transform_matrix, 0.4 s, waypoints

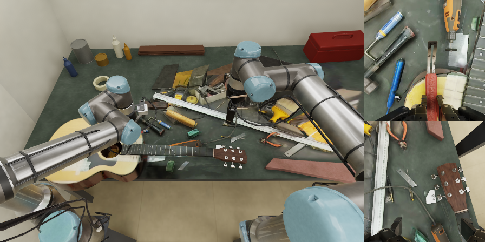R 430 -201 247, -8 3 -100, -95 30 9, 88. L 424 237 129, -3 4 -100, -99 -16 3, 17. Camera -81 -16 954, 56 2 -83, 0 -100 -2
right matrix: -0.306 -0.948 -0.083 0.430 -0.952 0.305 0.027 -0.201 -0.001 0.087 -0.996 0.247; gripper: 0.088
left matrix: 0.163 -0.986 -0.033 0.424 -0.986 -0.164 0.043 0.237 -0.048 0.026 -0.999 0.129; gripper: 0.017

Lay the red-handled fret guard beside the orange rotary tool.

right matrix: -0.307 -0.948 -0.083 0.430 -0.952 0.306 0.028 -0.201 -0.001 0.088 -0.996 0.248
left matrix: 0.161 -0.986 -0.034 0.425 -0.986 -0.162 0.036 0.237 -0.041 0.028 -0.999 0.142; gripper: 0.000
